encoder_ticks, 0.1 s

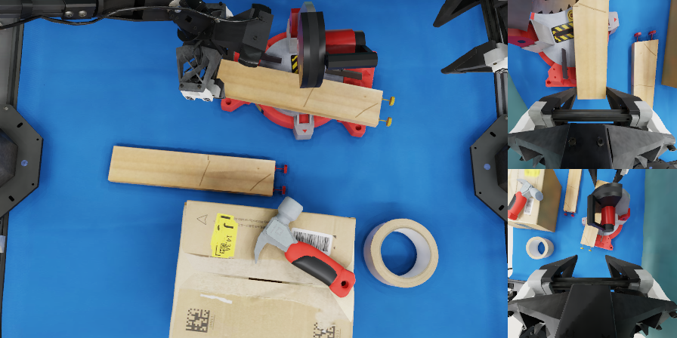R joints -53 -34 39 26 68 -54, 127 -254 235, -5 46 -88, 100 9 -1, 63. L joints 27 15 19 -21 42 52, 148 58 73, -8 -31 -95, -98 19 2, 60. Camera -178 7 784, 23 0 -97, 2 -100 1
1447,1659,2492,2341,2825,1429,63,2351,2223,2265,1805,2523,2635,60

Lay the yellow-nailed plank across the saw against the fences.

1447,1659,2492,2341,2825,1429,63,2364,2225,2251,1798,2523,2651,45
